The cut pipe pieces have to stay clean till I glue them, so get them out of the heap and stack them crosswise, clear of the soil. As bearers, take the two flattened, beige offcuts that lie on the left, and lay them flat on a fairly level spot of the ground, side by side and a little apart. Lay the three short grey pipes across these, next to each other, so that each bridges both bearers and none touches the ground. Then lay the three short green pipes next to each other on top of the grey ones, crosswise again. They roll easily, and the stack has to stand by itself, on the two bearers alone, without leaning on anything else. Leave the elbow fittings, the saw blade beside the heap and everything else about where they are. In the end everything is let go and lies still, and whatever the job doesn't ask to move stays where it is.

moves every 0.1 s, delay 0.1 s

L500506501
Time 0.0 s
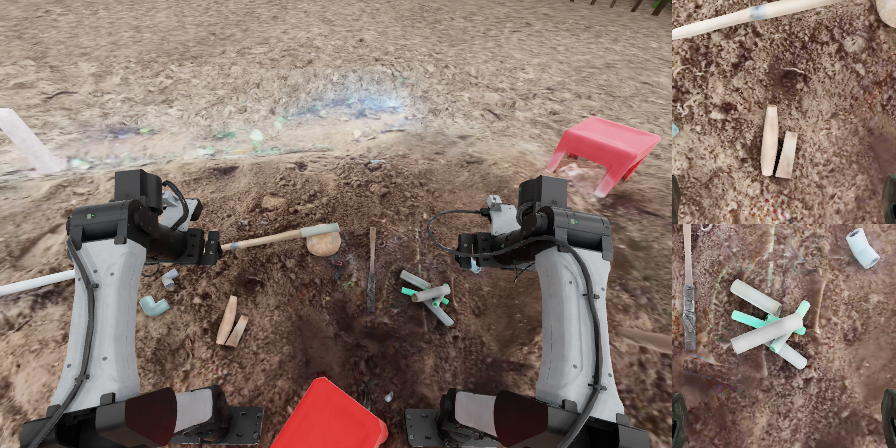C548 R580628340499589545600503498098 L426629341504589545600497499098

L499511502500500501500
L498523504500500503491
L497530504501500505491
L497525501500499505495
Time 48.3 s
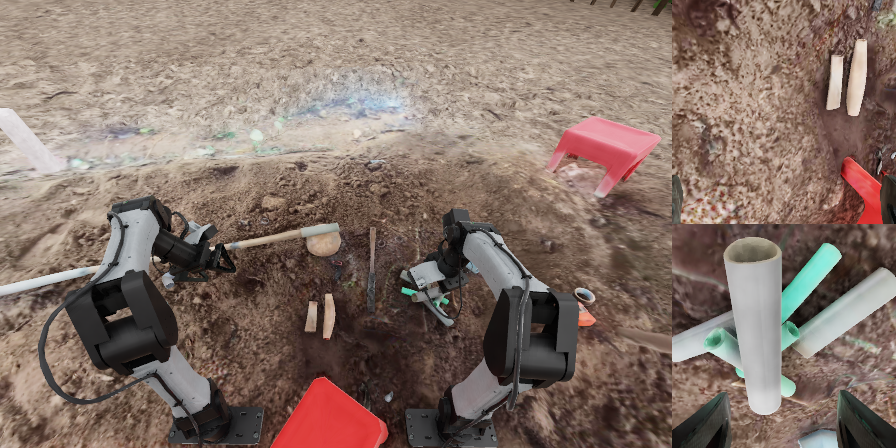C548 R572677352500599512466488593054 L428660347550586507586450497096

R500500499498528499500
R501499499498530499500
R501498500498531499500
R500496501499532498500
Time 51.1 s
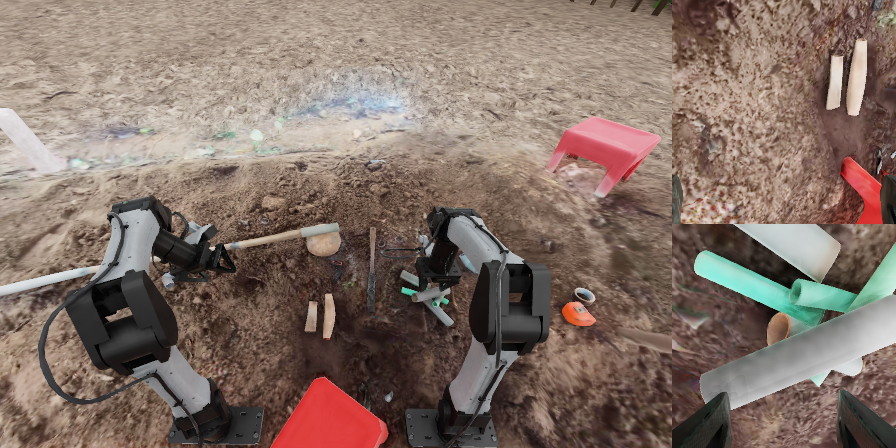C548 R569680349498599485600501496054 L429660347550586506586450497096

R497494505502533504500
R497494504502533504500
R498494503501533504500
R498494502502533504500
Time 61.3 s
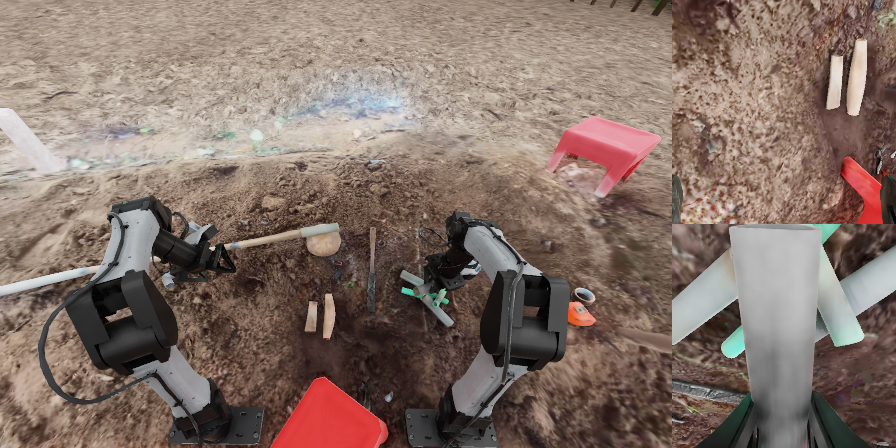C548 R568680350480598500537508408026 L429660347550586506586450497096

R488475500504475497500
R482482501504472497500
R479489499503471496500
R478496498502471496500
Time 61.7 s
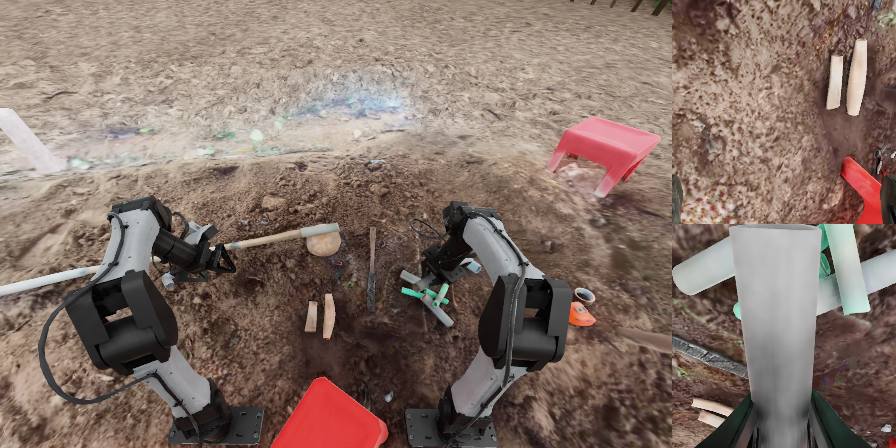C548 R564672350480598498557510418026 L429660347550586506586450497096

R478500497501471496500
R479503497500471495500
R480504497500471495500
R480504498501472495500
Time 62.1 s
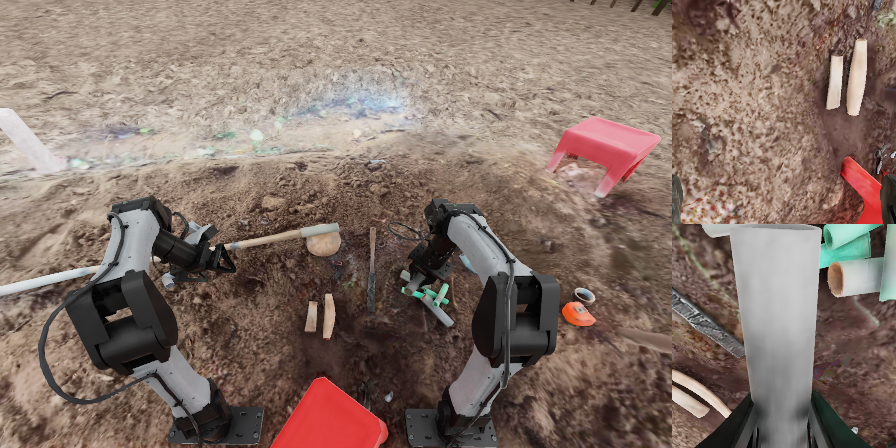C548 R555672349483598493580510441026 L429660347550586506586450497096

R480504498502472495500
R480504497502472495500
R481505498502471495500
R481505498502471495500
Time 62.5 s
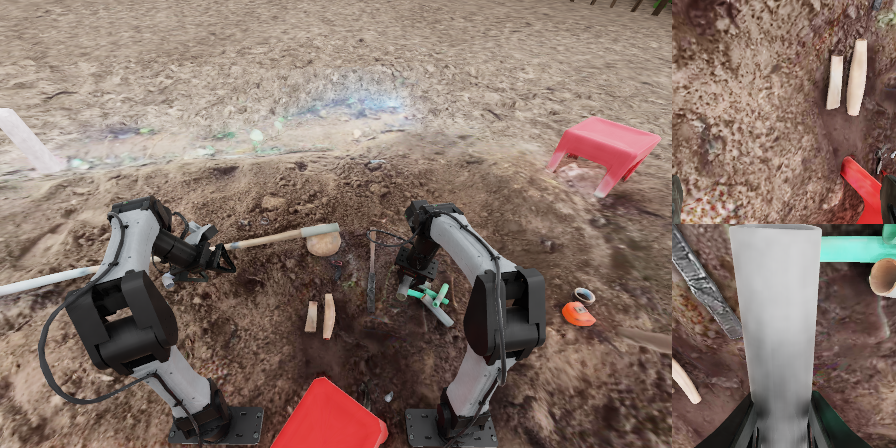C548 R548674348488599490593508465026 L429660347550586506586450497096

R481505498502471495500
R480505498502472496500
R480505499502472496500
R480505500503472496500
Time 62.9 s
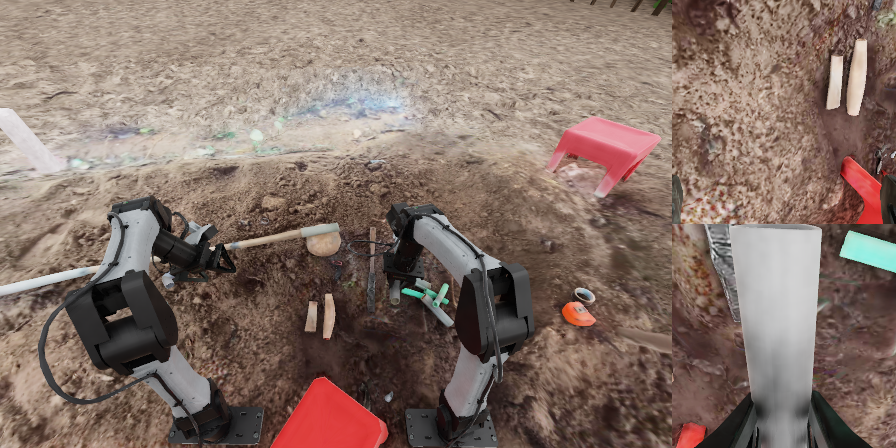C548 R541676347493599488600506493026 L429660347550586506586450497096

R480505500504471496500
R480505501504471496500
R480505502504471496500
R479505502504471497500
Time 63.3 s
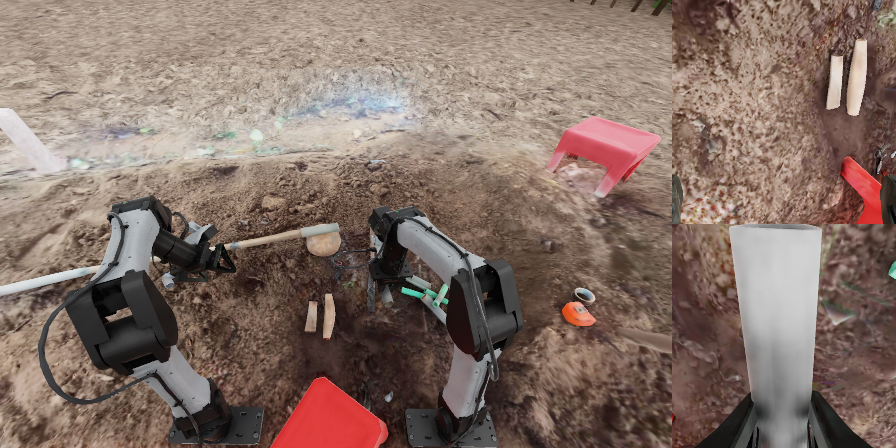C548 R535678346497599488598505518026 L429660347550586506586450497096

R479505502505472497500
R479505502505471498500
R479505502505471497500
R478505501504471497500
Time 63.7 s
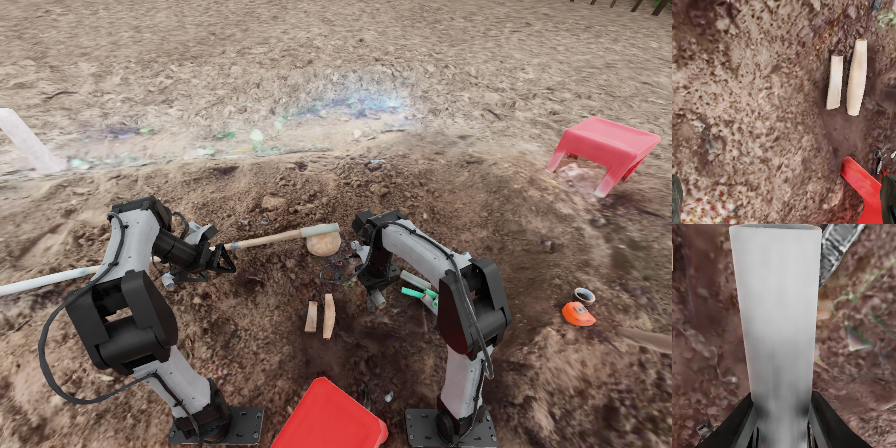C548 R527680346501600491588503547026 L429660347550586506586450497096

R478505501505471498500
R478505502505472498500
R478505501505472498500
R478506501504471498500
